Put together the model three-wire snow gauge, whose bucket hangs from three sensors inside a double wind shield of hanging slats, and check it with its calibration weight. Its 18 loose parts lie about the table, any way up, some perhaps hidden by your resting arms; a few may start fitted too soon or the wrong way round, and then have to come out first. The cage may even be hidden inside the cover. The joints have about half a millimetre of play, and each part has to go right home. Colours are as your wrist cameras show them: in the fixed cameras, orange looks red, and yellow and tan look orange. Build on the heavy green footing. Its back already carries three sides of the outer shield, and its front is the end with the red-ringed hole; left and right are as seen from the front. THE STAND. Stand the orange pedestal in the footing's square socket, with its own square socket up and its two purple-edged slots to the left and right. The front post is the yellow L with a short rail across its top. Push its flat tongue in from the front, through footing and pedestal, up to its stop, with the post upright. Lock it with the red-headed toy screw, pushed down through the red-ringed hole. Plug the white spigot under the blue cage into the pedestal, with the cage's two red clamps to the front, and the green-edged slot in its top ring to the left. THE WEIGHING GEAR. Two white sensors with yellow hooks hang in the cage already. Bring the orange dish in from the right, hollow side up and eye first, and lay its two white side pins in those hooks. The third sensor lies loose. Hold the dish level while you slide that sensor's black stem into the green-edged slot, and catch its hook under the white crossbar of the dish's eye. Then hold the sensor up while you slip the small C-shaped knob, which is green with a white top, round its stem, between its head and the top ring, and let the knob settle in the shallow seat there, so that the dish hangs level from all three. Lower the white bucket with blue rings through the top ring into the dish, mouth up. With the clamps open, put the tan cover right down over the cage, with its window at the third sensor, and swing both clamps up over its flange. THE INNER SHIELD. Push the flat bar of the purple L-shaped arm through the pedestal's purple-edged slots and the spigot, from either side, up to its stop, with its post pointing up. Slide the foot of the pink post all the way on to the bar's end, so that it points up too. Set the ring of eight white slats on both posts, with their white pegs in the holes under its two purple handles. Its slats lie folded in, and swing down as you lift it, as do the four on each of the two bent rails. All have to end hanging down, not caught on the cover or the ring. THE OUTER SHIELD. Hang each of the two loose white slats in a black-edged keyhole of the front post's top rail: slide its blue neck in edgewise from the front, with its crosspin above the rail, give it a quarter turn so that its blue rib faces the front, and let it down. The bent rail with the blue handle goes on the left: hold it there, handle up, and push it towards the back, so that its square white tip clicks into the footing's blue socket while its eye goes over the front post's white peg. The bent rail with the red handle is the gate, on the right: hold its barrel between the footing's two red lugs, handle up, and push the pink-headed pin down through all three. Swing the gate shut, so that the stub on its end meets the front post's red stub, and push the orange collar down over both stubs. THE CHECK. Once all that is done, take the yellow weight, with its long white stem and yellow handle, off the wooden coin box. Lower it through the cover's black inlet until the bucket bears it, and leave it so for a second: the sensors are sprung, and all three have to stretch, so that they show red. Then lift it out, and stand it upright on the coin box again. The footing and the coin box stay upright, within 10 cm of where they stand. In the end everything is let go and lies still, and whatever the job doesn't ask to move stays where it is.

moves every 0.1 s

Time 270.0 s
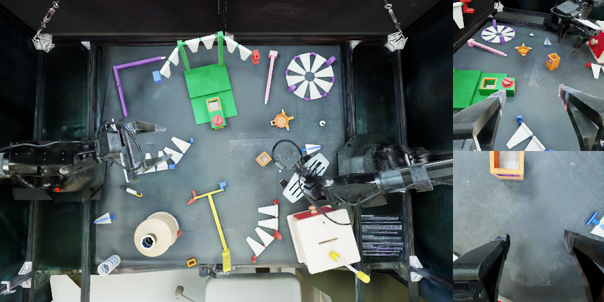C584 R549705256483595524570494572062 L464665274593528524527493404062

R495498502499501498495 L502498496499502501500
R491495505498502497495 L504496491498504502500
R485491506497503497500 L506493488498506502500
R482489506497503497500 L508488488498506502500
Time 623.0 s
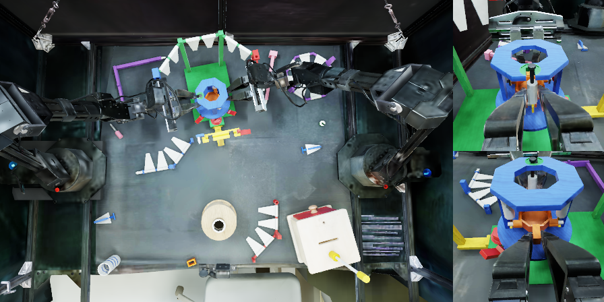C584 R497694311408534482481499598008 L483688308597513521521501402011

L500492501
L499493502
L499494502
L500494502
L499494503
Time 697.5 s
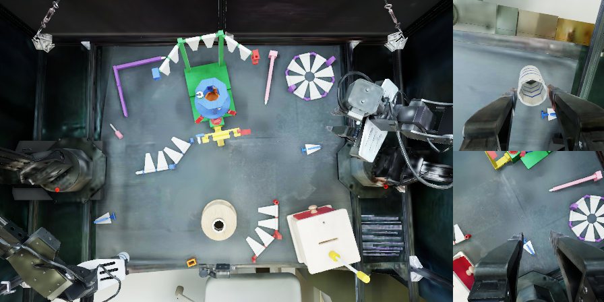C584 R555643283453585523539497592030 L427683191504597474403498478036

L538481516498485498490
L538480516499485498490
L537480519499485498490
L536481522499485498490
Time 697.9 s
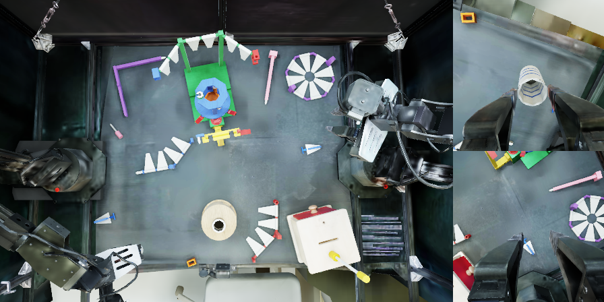C584 R555643283453585523539497592030 L438678198509597476408499461036

L535482523499485498490
L534481525499485498490
L533480526498485498490
L532481527499485498490
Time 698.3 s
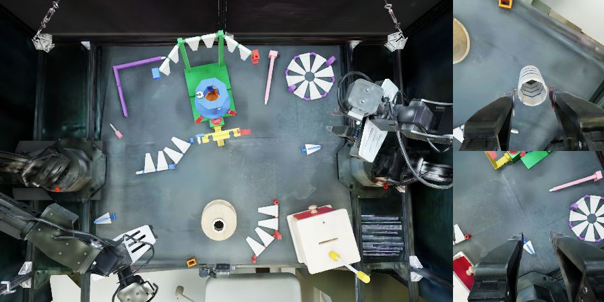C584 R555643283453585523539497592030 L449674208514596478417499445036

L530481530499485498490
L528480531499485498490
L528481532499485498490
L526481534499485498490
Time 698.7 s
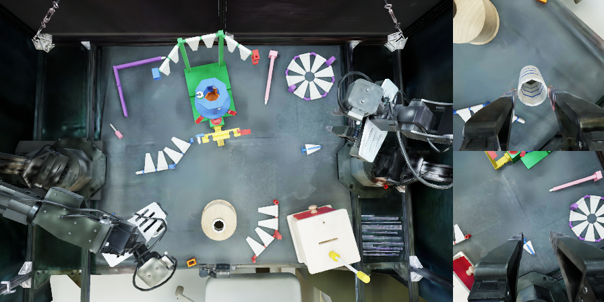C584 R555643283453585523539497592030 L457670220518596480428499431036

L524481535500485498490
L523481535500485498490
L521481537500485498490
L519482538500485498490
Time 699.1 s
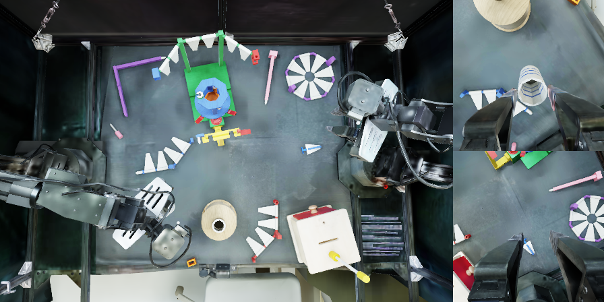C584 R555643283453585523539497592030 L462665231521596483440499420036

L518482539500485498490
L515482539500485498490
L513482541500485498490
L512482540500485498490
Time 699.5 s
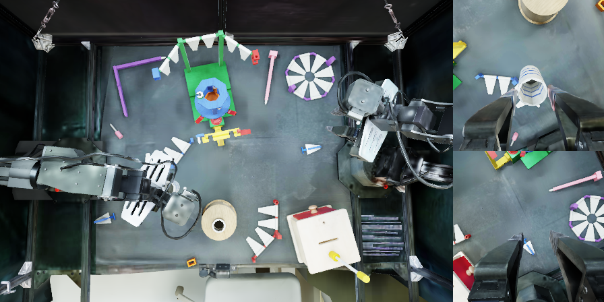C584 R555643283453585523539497592030 L466660246524596488458499409036

L509481541500484498490
L507481542500484498490
L506482542501485498490
L504481542501485498490
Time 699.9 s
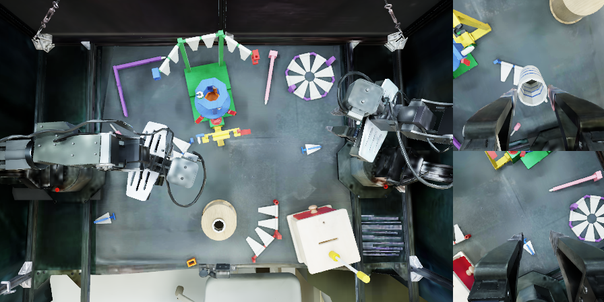C584 R555643283453585523539497592030 L467657259526596492473499404036

L502481542501485498490
L501482542501485498490
L498482542501485499490
L496483542501485499490
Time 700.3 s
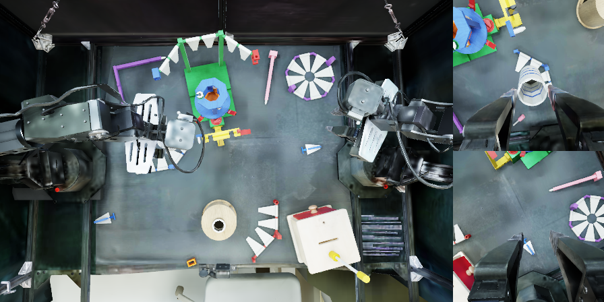C584 R555643283453585523539497592030 L465651274527596498493500400036

L494483541501485499490
L497485542501485499490
L500486543501485498490
L502487543501486498490
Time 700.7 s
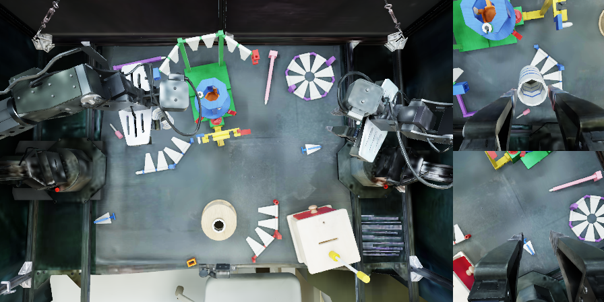C584 R555643283453585523539497592030 L463648288527596503511500401036

L514493538501490499490
L525500533501493499490
L533503529501496499490
L523500520501497498490
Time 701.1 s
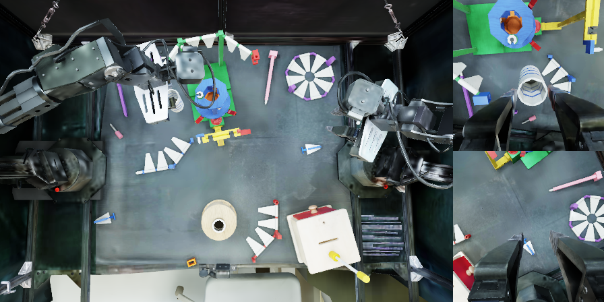C584 R555643283453585523539497592030 L470649299526597505519500402036

L524503517
L530506517
L534509518
L526505515
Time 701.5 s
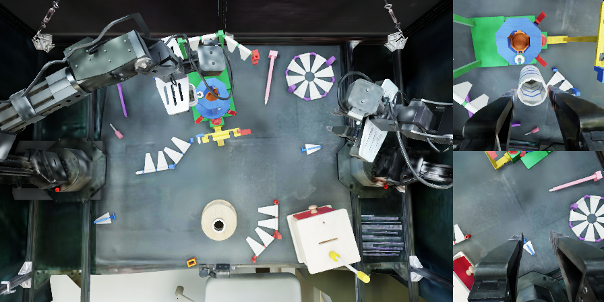C584 R555643283453585523539497592030 L479654304525597505520500402036

L522503513
L520503512
L518502511
L516501510
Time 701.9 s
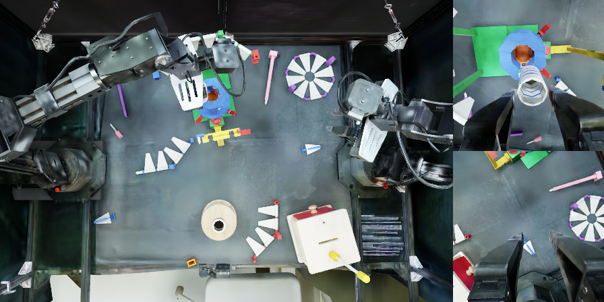C584 R555643283453585523539497592030 L485658306525597505520500402036

L513498509
L511497508
L510496508
L509496507
